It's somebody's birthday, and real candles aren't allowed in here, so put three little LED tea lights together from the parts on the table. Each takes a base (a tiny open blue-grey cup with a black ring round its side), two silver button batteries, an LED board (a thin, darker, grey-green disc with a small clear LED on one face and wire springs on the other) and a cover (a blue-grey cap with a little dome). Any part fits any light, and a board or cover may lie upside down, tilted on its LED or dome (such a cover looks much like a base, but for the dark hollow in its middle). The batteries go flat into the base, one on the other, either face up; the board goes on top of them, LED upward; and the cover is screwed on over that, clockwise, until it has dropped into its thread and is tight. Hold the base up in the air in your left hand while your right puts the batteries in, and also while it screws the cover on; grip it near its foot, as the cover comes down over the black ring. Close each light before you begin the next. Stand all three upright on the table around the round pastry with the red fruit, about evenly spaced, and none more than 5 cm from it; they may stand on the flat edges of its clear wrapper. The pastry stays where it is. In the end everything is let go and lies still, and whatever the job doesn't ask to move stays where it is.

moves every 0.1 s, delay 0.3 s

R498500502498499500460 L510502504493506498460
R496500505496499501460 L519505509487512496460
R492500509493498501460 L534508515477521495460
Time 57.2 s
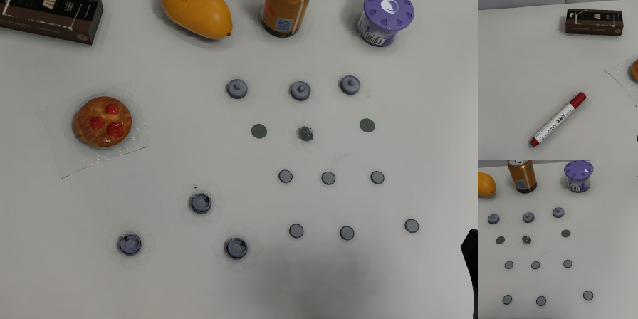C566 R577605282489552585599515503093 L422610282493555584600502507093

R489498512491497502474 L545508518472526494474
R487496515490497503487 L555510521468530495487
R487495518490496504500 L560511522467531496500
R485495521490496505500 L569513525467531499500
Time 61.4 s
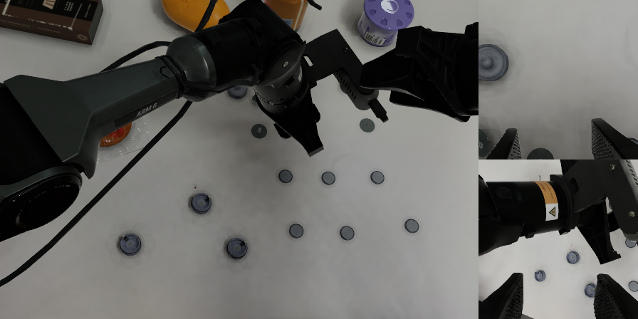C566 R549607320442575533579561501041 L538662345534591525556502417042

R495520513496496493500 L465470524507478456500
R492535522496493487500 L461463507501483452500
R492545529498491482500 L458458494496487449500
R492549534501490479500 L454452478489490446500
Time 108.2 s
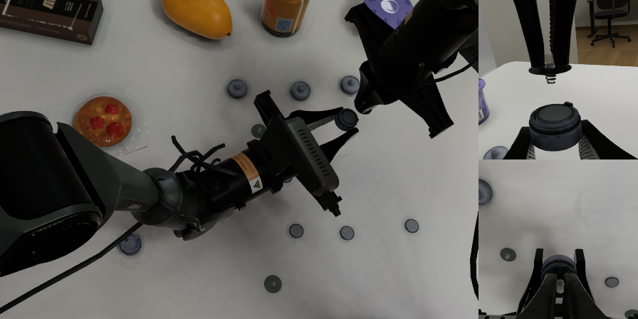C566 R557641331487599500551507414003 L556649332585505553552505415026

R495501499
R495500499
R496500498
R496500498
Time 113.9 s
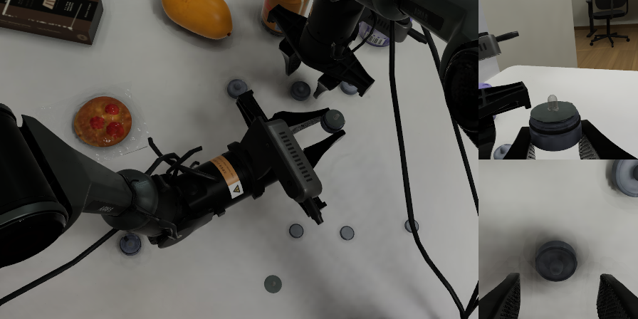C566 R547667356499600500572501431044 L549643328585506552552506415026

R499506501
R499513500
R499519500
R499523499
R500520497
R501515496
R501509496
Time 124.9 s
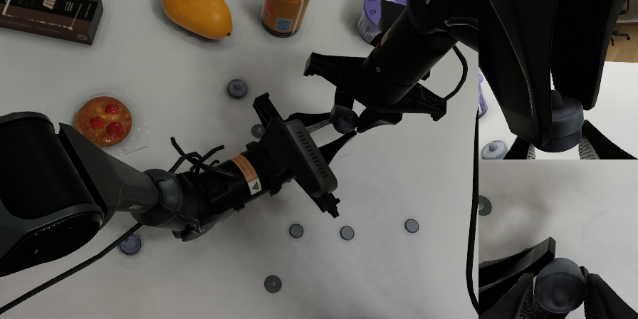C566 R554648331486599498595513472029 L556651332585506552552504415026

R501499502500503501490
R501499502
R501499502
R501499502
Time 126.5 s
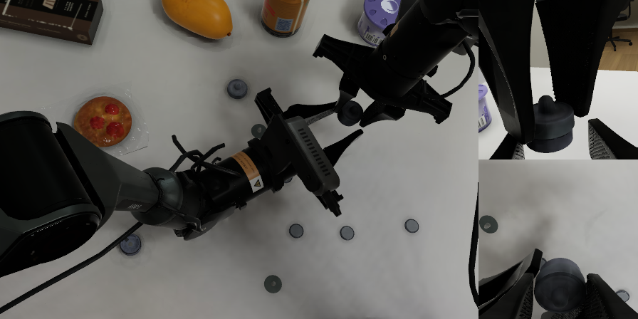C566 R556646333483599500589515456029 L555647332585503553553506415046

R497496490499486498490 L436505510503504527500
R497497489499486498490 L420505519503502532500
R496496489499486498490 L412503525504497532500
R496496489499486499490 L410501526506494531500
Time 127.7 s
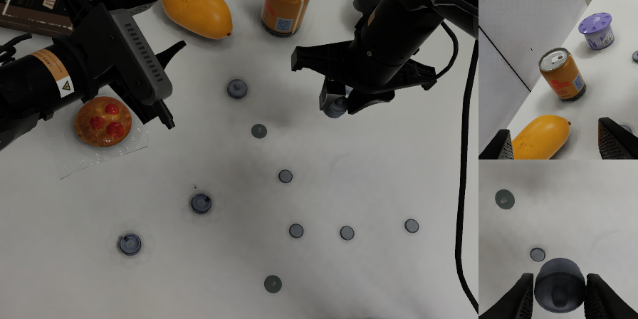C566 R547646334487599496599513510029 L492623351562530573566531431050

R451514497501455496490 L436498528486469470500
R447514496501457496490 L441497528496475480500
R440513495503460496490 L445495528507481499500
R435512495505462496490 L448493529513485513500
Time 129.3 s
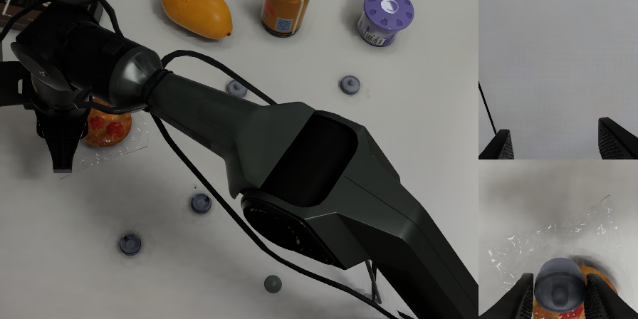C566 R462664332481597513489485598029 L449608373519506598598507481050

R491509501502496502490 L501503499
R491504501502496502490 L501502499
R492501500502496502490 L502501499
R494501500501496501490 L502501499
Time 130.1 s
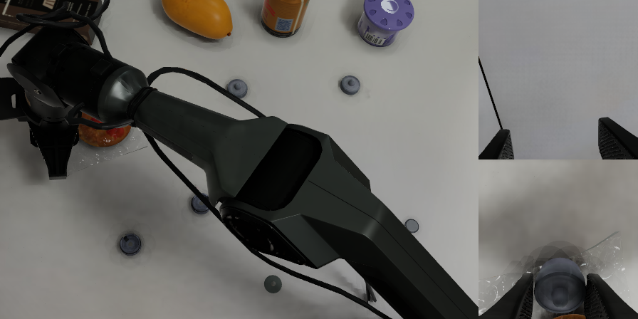C566 R459671333479597514488484598029 L448610373518508598598507482050

R497501498
R497501498
R498499498
R499498499
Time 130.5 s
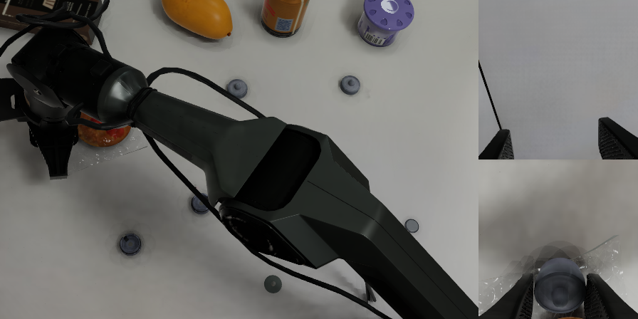C566 R459672333479597514485483597029 L448610373518508598598507482050

hold
hold
hold
hold
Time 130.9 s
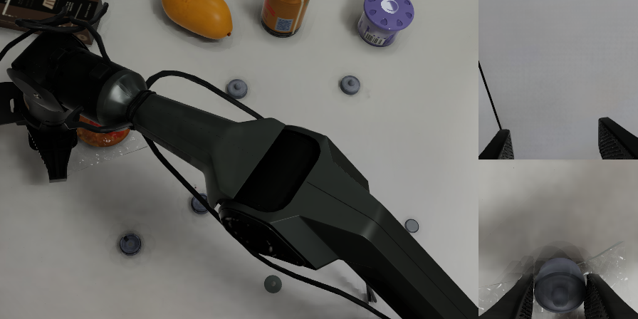C566 R459672333478597514484483597029 L448610373518508598598507482050

hold
hold
hold
hold
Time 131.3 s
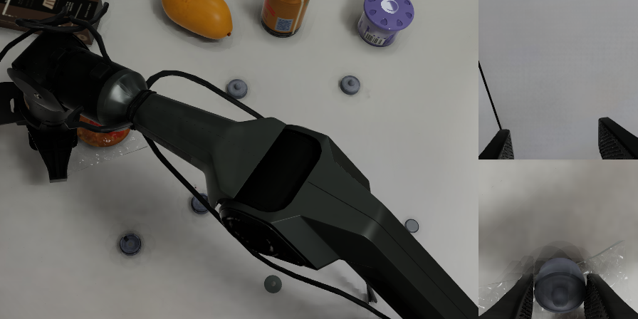C566 R459672333478597514484483597029 L448610373518508598598507482050

hold
R500500501499500499514
R500500501499500499514
R501500500499500499509
R503504499
R504501498
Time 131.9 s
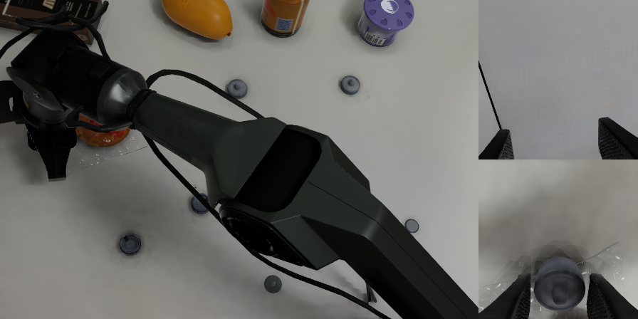C566 R458670333477596514485482597041 L448610373518508598598507482050

R505497498
R506486497
R507475496
R519478491496511499500
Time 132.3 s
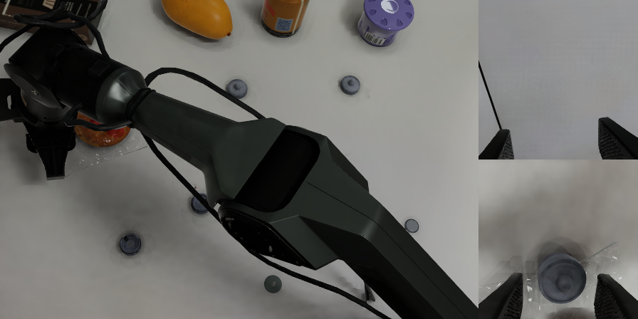C566 R459671333478597513484483597041 L448610373518508598598507482050

R530485487492522499500
R549497480487537497500 L516501499500504500500
R562502476486546495500 L532502498499508500500
R569502474487550494500 L554503497499513500500
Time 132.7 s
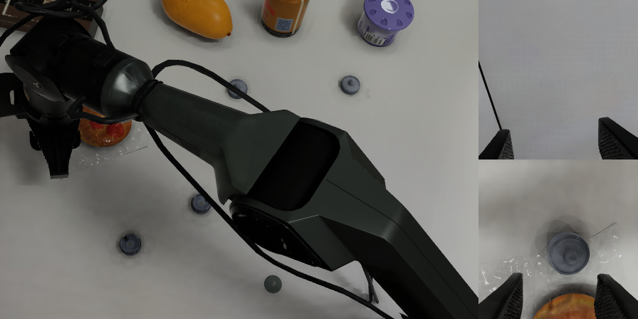C566 R466665328483598510497490599041 L449610373518509598598507481050

R572501475489551494500 L569501496500516500500
R571500475492551495500 L577500495501518500500
R571499474494552496500 L580500493501518500500
R557498479498546498500 L580500492501517500500
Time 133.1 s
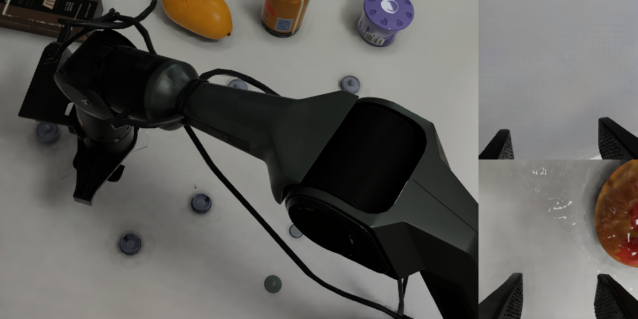C566 R487665319495600501542501591041 L463612372529510595595506470050

R543498485500539500500 L580500491501517499500
R523498494502524502500 L579500490502516499500
R510498501502512502500 L578499489502515498500
R502498505502504502500 L566498490502513498500
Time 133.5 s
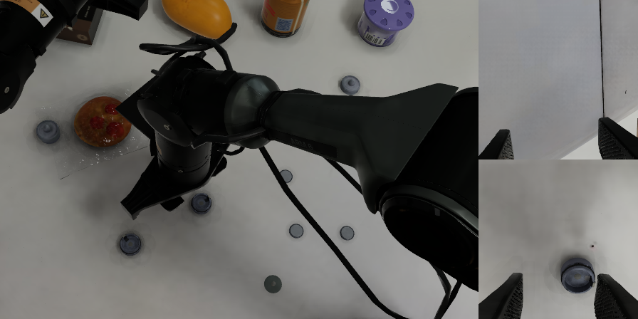C566 R507664310501600497582501557041 L490614369547510588588506452050

R501499505 L552498492502510498500
R501505504 L529497496501505498500
R501511504 L514496499501503499500
R501510503 L505495501
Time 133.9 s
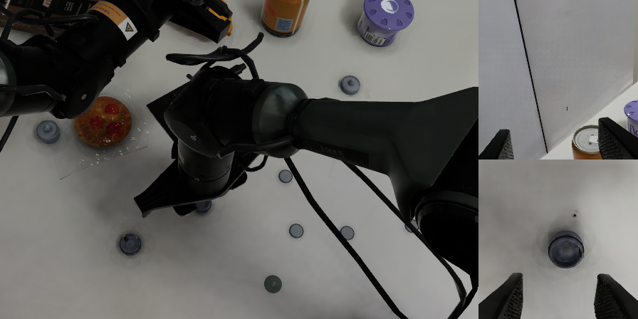C566 R510664309499600498587502549041 L514615366561508579579506439050

R501508502 L502495502
R502506502 L502495502
R502504502 L501495502
R502504501 L501496502
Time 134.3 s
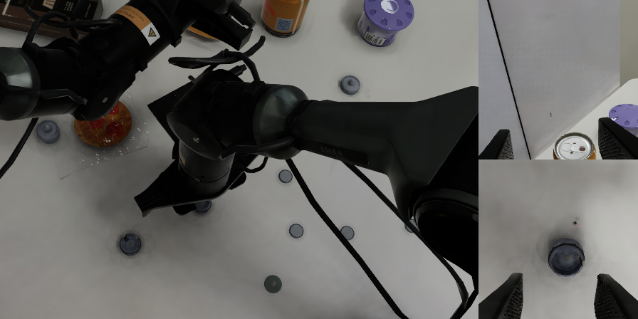C566 R509666310498600499587502549041 L515615365562508578578506438050

R502504501 L500498501
R502503501
R502502501
R501501501
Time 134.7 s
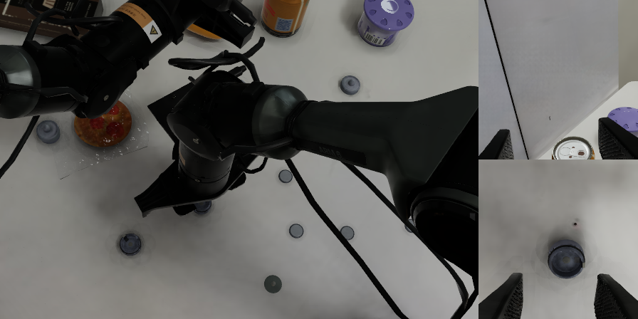C566 R509666310498600499587502549041 L516614365562507578578506437050

hold
hold
hold
hold
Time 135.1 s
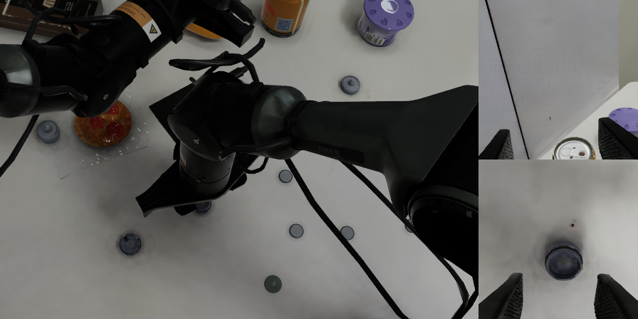C566 R510667310498600499587502549041 L516614366562507578578506437050

R501506500
R502512501
R502516501
R502517501
R501513501
R500508501
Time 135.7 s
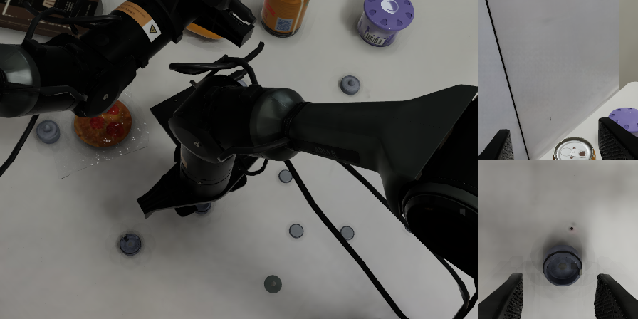C566 R510670310498600499587502549041 L516614366562507578578506437050

R500504500
hold
hold
hold
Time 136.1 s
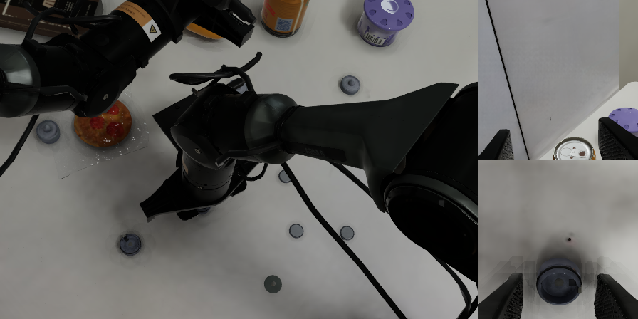C566 R510673310498600499587502549041 L516614366562507578578506437050

R500500500500499499470
R500500500500499499470
R500500500500499499484
R499499500500500500489
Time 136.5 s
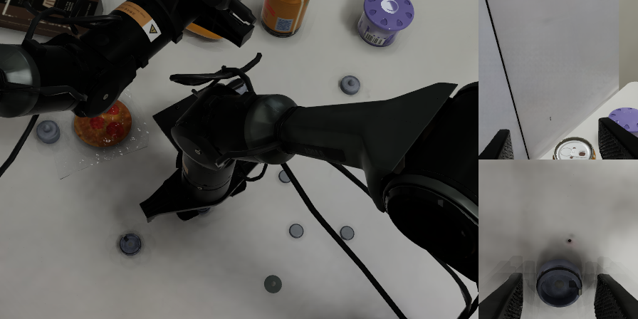C566 R510673310498600499587502549029 L516614366562507578578506437050

R500492500500500500489
R500486500500500500489
R510478504501513502490
R519472509501526505490
R539464517501545507490
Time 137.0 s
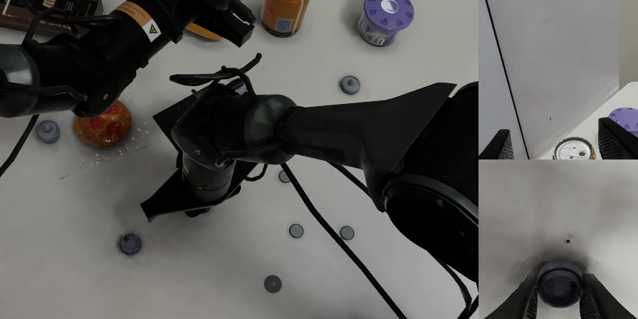C566 R511672311498600500588502548024 L516614366562507578578506437050

R555460523500557508490
R564457527498565508490
R568456528495567507490
R568455526491567506490
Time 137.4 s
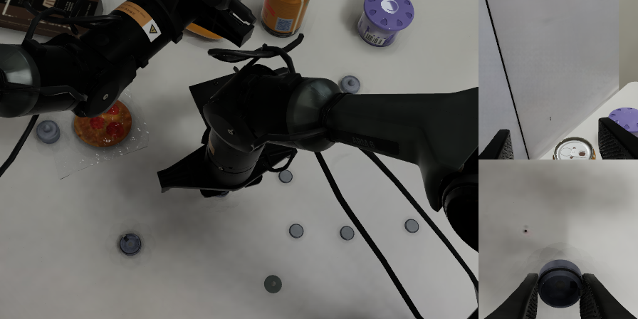C566 R524661318493600505600507503024 L516614366562507578578506437050

R565455523488566506490
R548461518489554507490
R534468512491543507490
R516481504494525505490 L509511493503503505500
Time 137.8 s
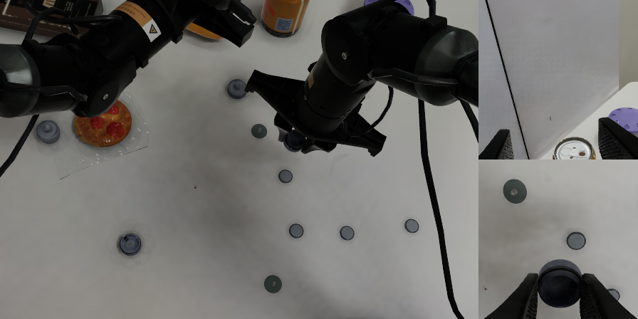C566 R544649327491600504579509440024 L516614366562507578578506437050

R505489500497512503490 L519523485506506510500
R499493498499504502490 L533540472511510518500
R498494499 L543552462515514522500
R498494499 L547557456517517522500
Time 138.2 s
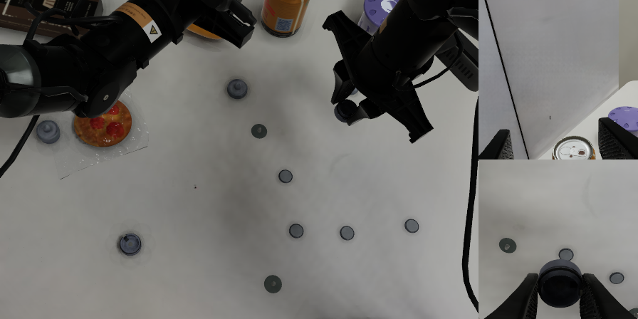C566 R553642331488599500552506415024 L519618364564509576575512435050

R498494499 L547557454517517521500
R498495499 L548552453513516513500
R499497500 L550546452509515506500
L552532454495512490500
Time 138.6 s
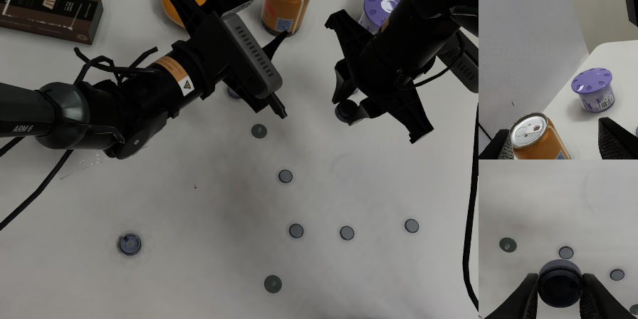C566 R553641331487599500551507414024 L534638350574515565556540427050

L553520456482509478500
L541505467476505473500
L530495477476502474500
L514492490485499483500
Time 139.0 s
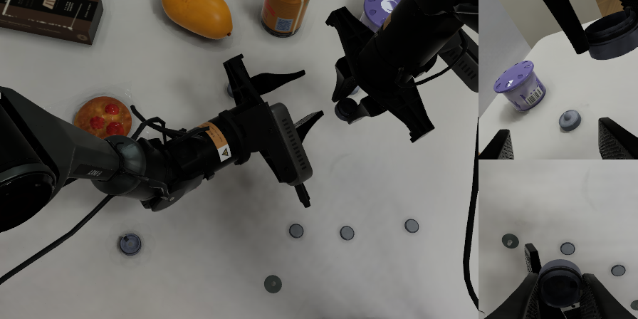C566 R553641331487599500551507414024 L549650337583514555548534419050

L506493498492499490500
R503511501 L502496501497499496500
R506521502 L501497501
R506523502 L500498500
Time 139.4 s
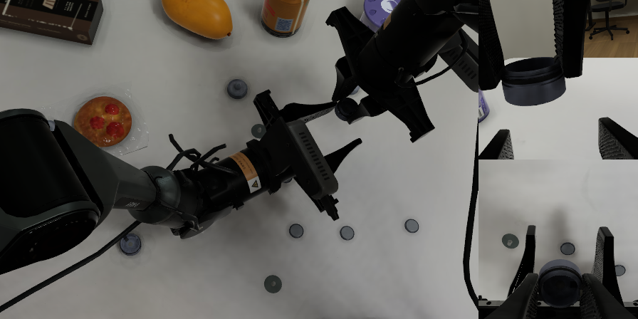C566 R553641331487599500551507414024 L556650332585507552551507414050

R505523502
R502515501 L501498500
R501510501 L501498500
R500507500 L501498499
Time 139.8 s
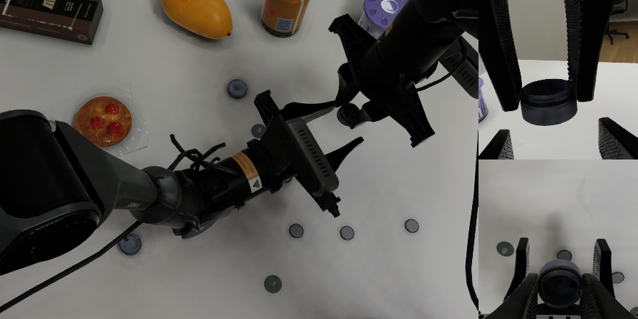C566 R555645331487599500550507414024 L556650332585506552552506415050

R500507500
R500507500
R500507500
R500506500
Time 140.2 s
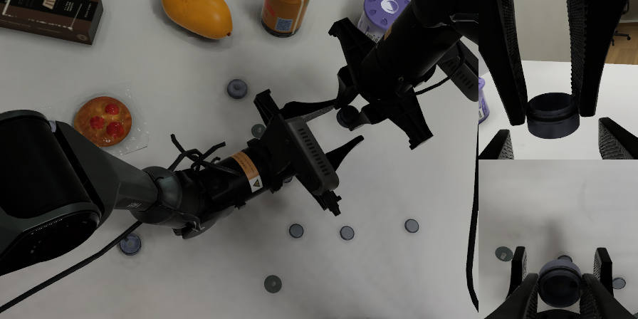C566 R555646331486599500550507414024 L556649332585506552552505415050

R500503499
hold
hold
hold
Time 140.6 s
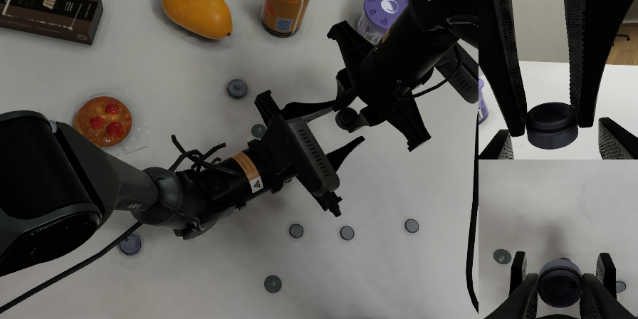C566 R555647331487599500550507414024 L556649332585506552552505415050

hold
L500500500500500500460
L500500500500500500460
L499500500500500500472
L500500500501500500484
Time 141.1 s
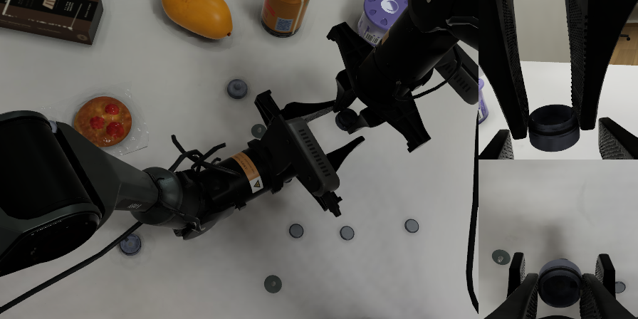C566 R555648331487599500550506414024 L556649332585506552552505415037

L500500500500500500484
L500500500500500500484
R500500501500500500514
R500500501500500500511
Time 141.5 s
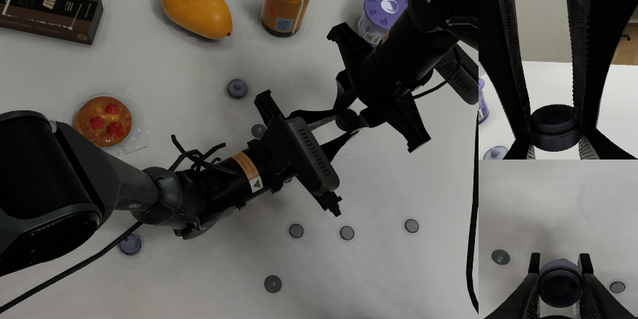C566 R555648331487599500551506414024 L556649332585506552552505415026

R500496501500500500506
R501492501
R502484501
R503477502
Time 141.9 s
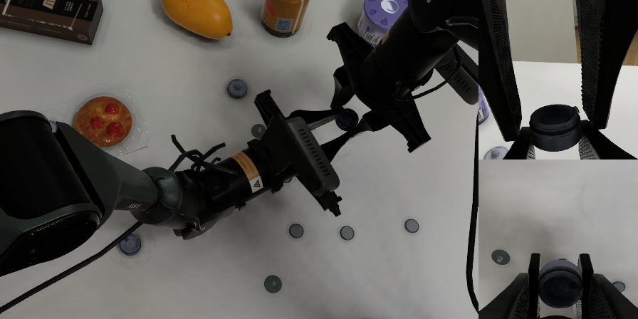C566 R555648331487599500551506414034 L556649332585505552552505415026

R515486498502507501500 L497508496498500499490
R527499495503515501500 L493514492496500499490
R539517485503512498500 L494515493496500500490
R544530477502506495500 L496514495497500502490
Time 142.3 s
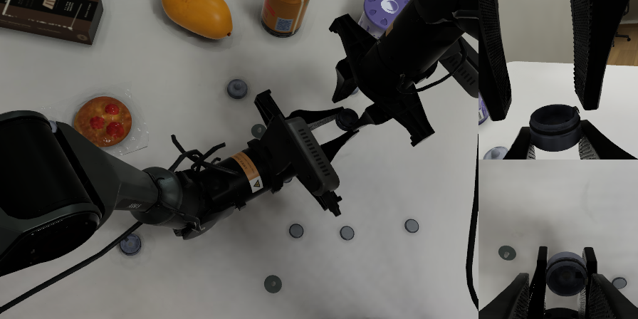C566 R557643331486599502548508413034 L556649332585505552552505415026

R543536468500500492500 L500507500500500503490
R541537462499496490500 L502501503502500504490
R538535457498496491500 L503498504502500503490
R536534455498497492500 L503494505502500501490
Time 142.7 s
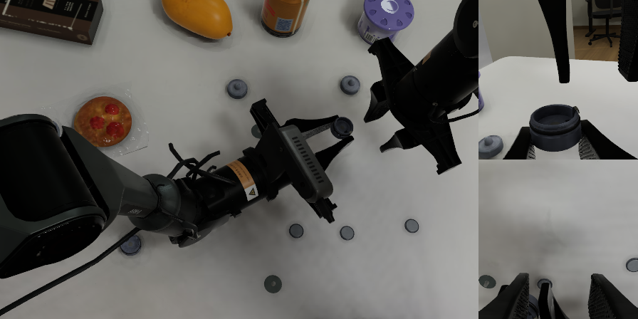C566 R569652323489599502540507409034 L555652330585506552552503415026

R529527463500499494500 L502491505
R523521471501500496500 L501490505501500499490
R514517486502499498500 L501492504
R507516495 L500493504
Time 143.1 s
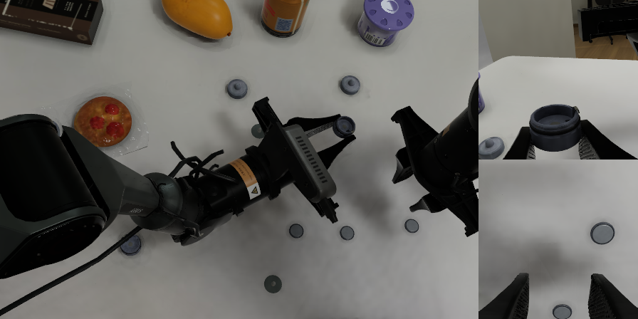C566 R581664306498600499542500409034 L556651331585506552552505415026

R503511500 L500493504
R502507500 L500494504
R502503499 L500494504
R502502498 L500494504
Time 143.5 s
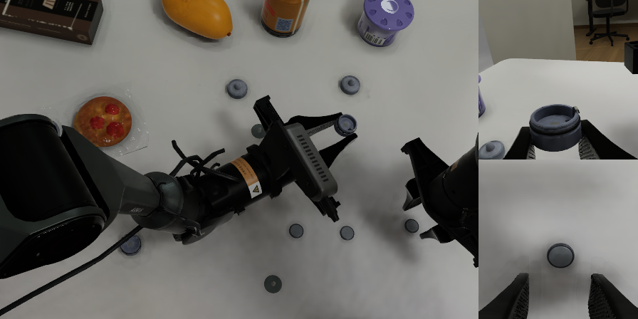C566 R583668305499600501542502409034 L556651331585506552552505415026

R502502498 L500495503
R502502498 L500498502
R502501498
R501501498
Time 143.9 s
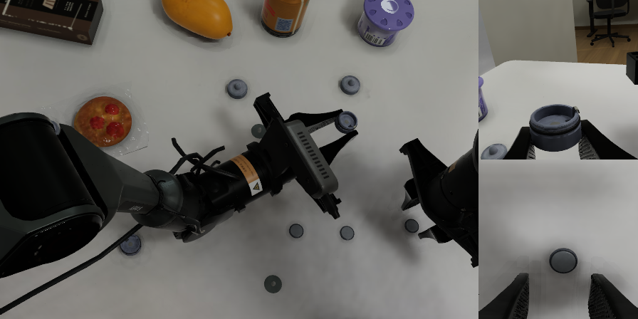C566 R583669305499600501542502409034 L556650332585505553552505415026

R501500499
hold
hold
hold
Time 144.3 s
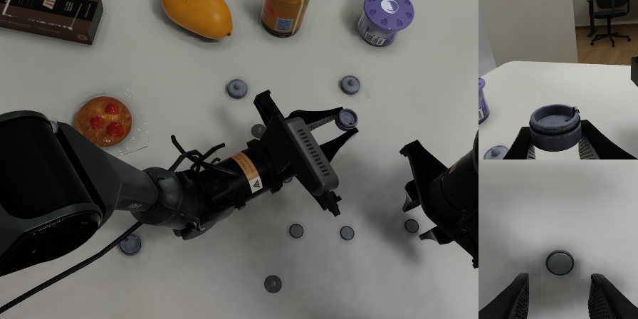C566 R583669304499600501543501410034 L556650332585505552552505415026

hold
R499506500
R499512500
R499515501
R499516501
R499512502
R499509502
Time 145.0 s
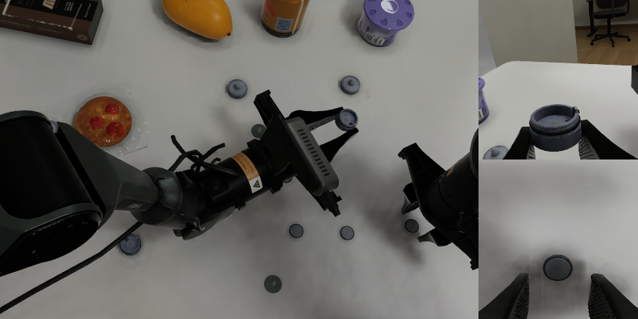C566 R583672304499600500543500410034 L556650332585505552552505415026

R499504501
R499502500
hold
hold
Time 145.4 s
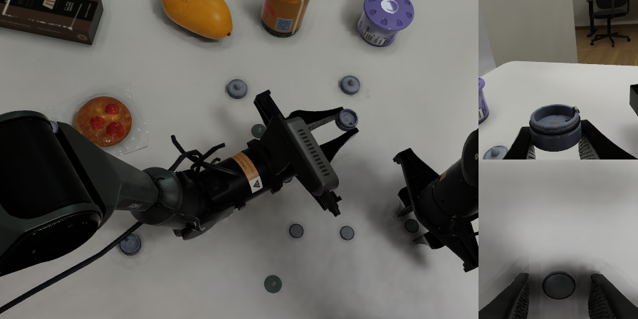C566 R583675304499600500543500410034 L556650332585505552552505415026

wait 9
R499501500501500500474
R498501500501500500475
R498501500500500500488
R499501500500500500491
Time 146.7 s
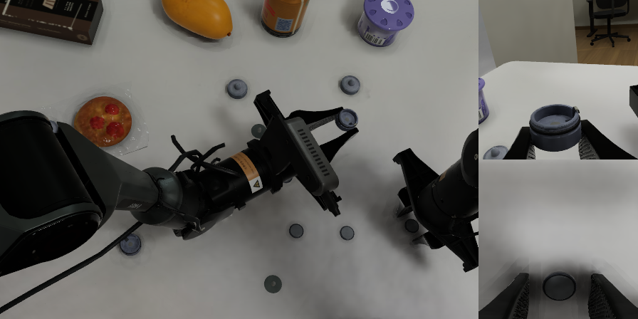C566 R583675304499600500543501410020 L556650332585505552552505415026

R499494500500500500491
R499487500500500500491
R494475508500503501490
R490466515500505502490
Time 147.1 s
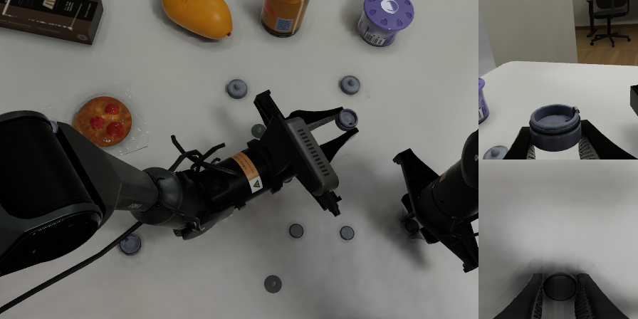C566 R584675304499600501543501410018 L556650332585505552552505415026

R482453528501509505490
R475443535502512507490
R469438539503512509490
R465437539503511509490
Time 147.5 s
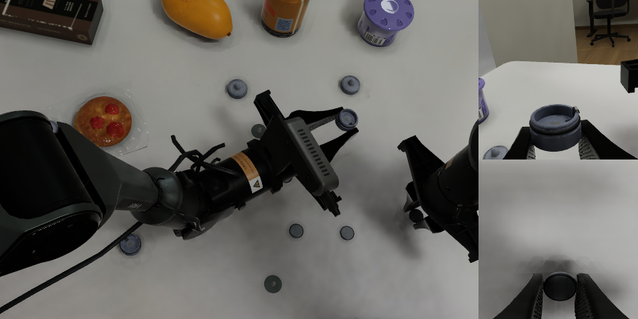C566 R582666309498600502540502409018 L556650332585505552552505415026

R459443538502502508490
R453447537500493507490
R455465527498484505490
R459483516495478503490
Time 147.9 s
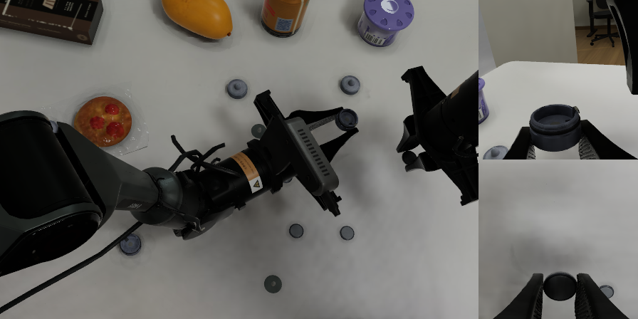C566 R572648323491599507530509405018 L556650332585505552552505415026

R471501505495484501490
R479509499496491501490
R487508497498497501490
R490505499
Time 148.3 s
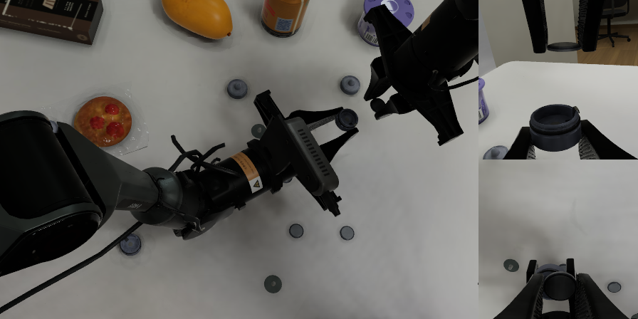C566 R560641332487599503548509413018 L556650332585505552552505415026

R492502499
R494500500
R495499500
R495499500
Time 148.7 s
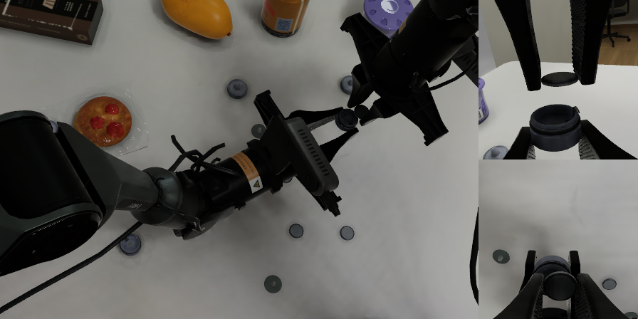C566 R558644331488599500551506414018 L556650332585505552552505415026

R495499500
R495498499
R496498499
R497499500
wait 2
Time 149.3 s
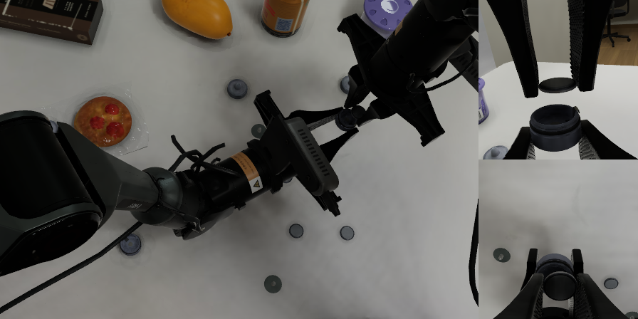C566 R557644331487599500551506414018 L556650332585505552552505415026

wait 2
R498502501
R496505501
R496507501
R497508500
R499506499
